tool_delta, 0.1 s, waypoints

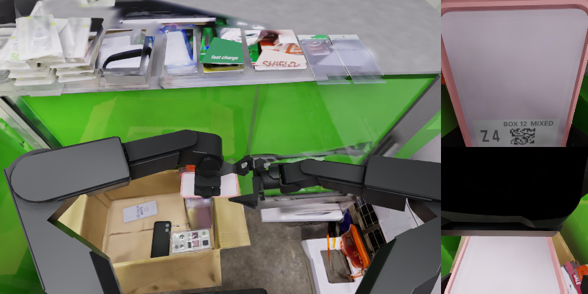R 55 653 317, -97 25 0, 0 0 100, 99. L -20 639 308, -6 100 -1, 1 -1 -100, 77. Camera 1140, 3 83 56, 100 -3 0

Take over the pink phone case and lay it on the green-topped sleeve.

R501497500501500500500 L500500500500499500493
